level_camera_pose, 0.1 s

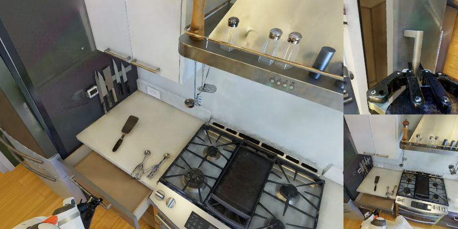R -409 1248 553, 46 60 65, -33 80 -50, 14. Camera 1164, 0 70 71, 100 0 0
R398812388546560565467580450014

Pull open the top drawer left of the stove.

R393812381545561565465579449000
